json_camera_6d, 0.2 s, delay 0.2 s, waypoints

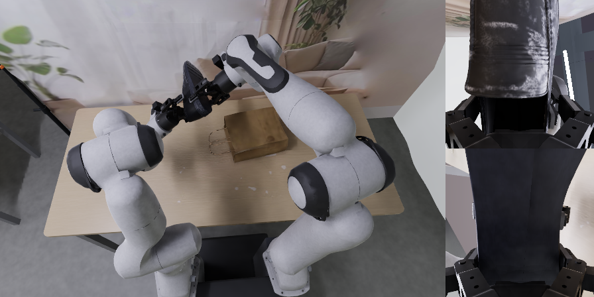R -84 -166 951, -75 49 44, 58 17 80, 71. L -117 -177 980, 75 -49 -44, -59 -22 -78, 85. Camera 1157, -1 -50 -86
{"right": {"position": [-0.084, -0.166, 0.951], "rotation": [-0.318, -0.854, 0.412, 0.581, 0.168, 0.796], "gripper": 0.071}, "left": {"position": [-0.117, -0.177, 0.980], "rotation": [-0.284, -0.845, 0.453, -0.593, -0.217, -0.776], "gripper": 0.085}}

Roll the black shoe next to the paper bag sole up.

{"right": {"position": [-0.085, -0.165, 0.949], "rotation": [-0.315, -0.857, 0.408, 0.576, 0.169, 0.800], "gripper": 0.031}, "left": {"position": [-0.167, -0.154, 1.005], "rotation": [-0.283, -0.846, 0.452, -0.594, -0.216, -0.775], "gripper": 0.085}}
